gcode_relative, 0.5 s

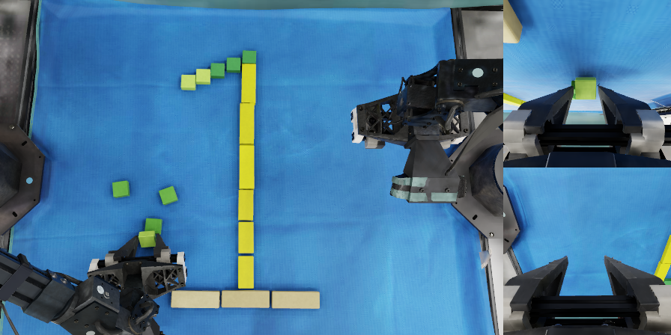R 41 -220 164, 0 -1 -100, 0 100 -1, 47. L -112 178 24, 61 6 -79, -9 100 0, 33. Camera -158 8 801, 23 -2 -97, 0 -100 2

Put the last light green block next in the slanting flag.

T1 G91 G1 X0.0 Y0.0 Z0.0 A0.0 B0.0 C0.0 S47.9
T2 G91 G1 X3.5 Y0.3 Z22.9 A-0.2 B0.1 C0.5 S13.9
